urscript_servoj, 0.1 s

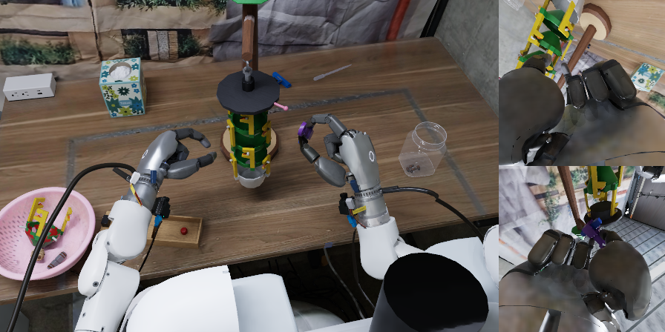R joints -86 -29 -21 -127 -49 9 -47, 389 -38 338, 72 69 -5, -59 58 -56, 10, tips -71 -144 230, -70 -165 231, -35 -137 137, -14 -139 133, 0 -145 126. L joints 84 35 -5 -127 4 -3 -7, 453 140 245, 24 -82 -52, 96 29 -3, 21, tips -78 143 214, -76 172 214, -43 145 119, -22 148 117, -5 154 112. Camera -173 166 968, 61 -11 -78, -17 -99 0
servoj([-1.4929, -0.5055, -0.3674, -2.2115, -0.8473, 0.1555, -0.8248]) # right
rq_move(227) # right
set_thumb([-0.071, -0.144, 0.230]) # right
set_index([-0.070, -0.165, 0.231]) # right
set_middle([-0.035, -0.137, 0.137]) # right
set_ring([-0.014, -0.139, 0.133]) # right
set_little([0.000, -0.145, 0.126]) # right
servoj([1.4578, 0.6138, -0.0829, -2.2246, 0.0732, -0.0526, -0.1154]) # left
rq_move(202) # left
set_thumb([-0.078, 0.143, 0.214]) # left
set_index([-0.076, 0.172, 0.214]) # left
set_middle([-0.043, 0.145, 0.119]) # left
set_ring([-0.022, 0.148, 0.117]) # left
set_little([-0.005, 0.154, 0.112]) # left

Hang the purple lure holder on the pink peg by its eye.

servoj([-1.5241, -0.4728, -0.3753, -2.2356, -0.7985, 0.1298, -0.7967]) # right
rq_move(255) # right
set_index([-0.070, -0.164, 0.230]) # right
rq_move(195) # left
set_thumb([-0.078, 0.144, 0.214]) # left
set_ring([-0.022, 0.148, 0.118]) # left
